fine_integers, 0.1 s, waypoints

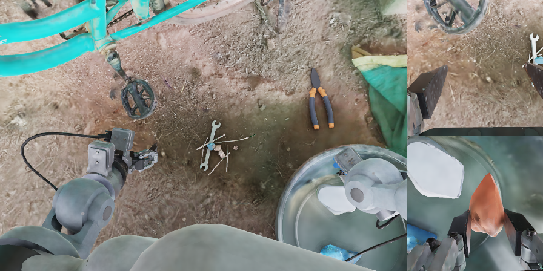R 329 -298 143, 15 -31 -94, 74 -59 31, 34. L 283 261 184, 61 -2 -79, 10 -99 10, 80. Camera 100 46 1192, 23 7 -97, 29 -96 0
32898,-29844,14319,25320,11842,40,3358,28299,26107,18408,29060,1897,9969,7975

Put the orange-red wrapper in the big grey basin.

32346,-32869,10270,25909,11002,89,0,29401,20949,16682,29406,4380,8187,6659
